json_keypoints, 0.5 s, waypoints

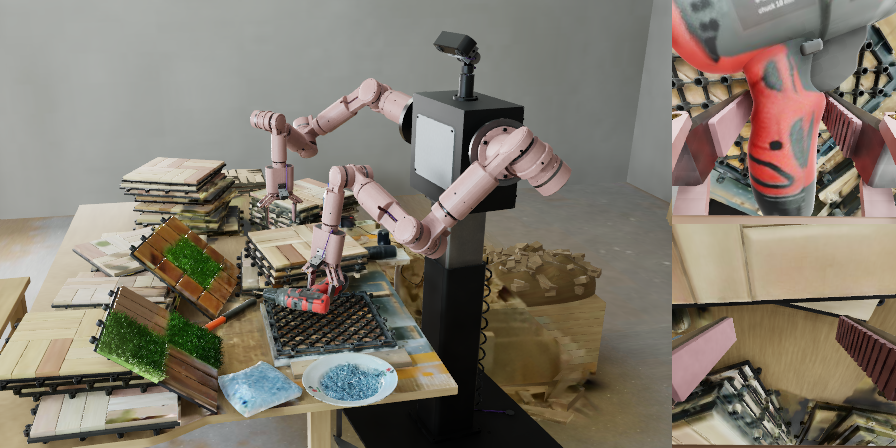R 373 -395 133, 0 -1 -100, 100 1 0, 81. L 405 87 96, 13 -5 -99, 55 -83 12, 57. Camera 944 1675 908, -32 -88 -34, -94 35 0
{"right": {"points": [372.6, -394.1, 252.7, 322.2, -395.3, 132.6, 423.4, -394.4, 132.8]}, "left": {"points": [389.2, 93.4, 214.5, 425.6, 55.0, 100.2, 383.7, 118.7, 91.2]}}

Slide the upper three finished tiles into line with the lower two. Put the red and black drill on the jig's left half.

{"right": {"points": [285.5, -288.6, 265.6, 246.5, -258.8, 145.0, 326.8, -320.1, 146.2]}, "left": {"points": [336.9, 222.5, 205.8, 359.1, 197.9, 89.0, 344.0, 230.7, 84.9]}}
